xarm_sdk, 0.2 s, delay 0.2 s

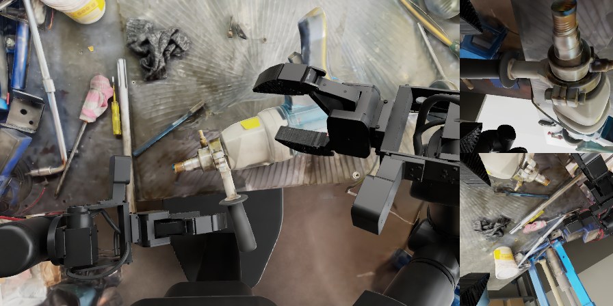R 351 -101 243, 20 82 -53, 57 34 75, 105. L 159 -23 89, -1 -86 -52, 14 -51 85, 105. Camera 303 -56 716, -3 1 -100, -3 -100 -1
right.set_servo_cartesian([350.6, -100.8, 242.9, 125.4, -23.6, 150.5])
right.set_gripper_position(850)
left.set_servo_cartesian([159.0, -23.1, 89.3, 121.3, 7.3, 3.5])
left.set_gripper_position(850)

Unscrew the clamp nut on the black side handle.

right.set_servo_cartesian([304.4, -54.9, 219.4, 133.3, -8.2, 171.6])
left.set_servo_cartesian([158.8, -23.3, 89.6, 121.2, 7.3, 3.6])
